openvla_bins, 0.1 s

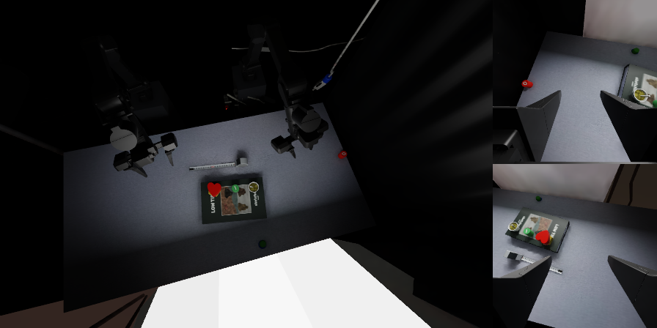R -284 14 716, 24 73 64, -91 40 -12, 85. L 194 -45 773, 30 71 64, -88 46 -10, 61. Camera 914, 0 -28 -96

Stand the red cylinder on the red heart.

128 128 128 128 128 128 255 155 131 142 122 127 107 185
